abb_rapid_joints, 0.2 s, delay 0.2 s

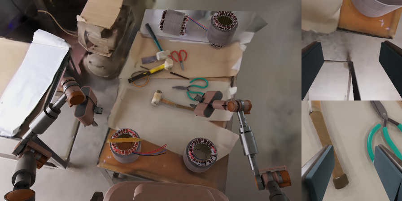R joints 135 -81 -111 -58 41 67 -52, 636 -167 65, 43 43 -79, 84 -51 18, 40. L joints -124 -68 126 -112 -53 115 35, 443 308 210, -4 -19 -98, -100 0 5, 56. Camera -12 50 1329, 45 1 -89, 7 -100 2
T_ROB_R: MoveAbsJ [134.7,-81.5,-111.5,-58.0,41.1,66.8,-51.7], vmax, fine, tool0;
T_ROB_R: g_MoveTo 40.0;
T_ROB_L: MoveAbsJ [-123.6,-67.7,126.4,-112.3,-53.4,114.8,34.8], vmax, fine, tool0;
T_ROB_L: g_MoveTo 55.7;

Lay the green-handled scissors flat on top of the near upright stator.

T_ROB_R: MoveAbsJ [136.6,-84.7,-109.2,-52.1,37.4,63.2,-42.3], vmax, fine, tool0;
T_ROB_R: g_MoveTo 38.9;
T_ROB_L: g_MoveTo 56.0;
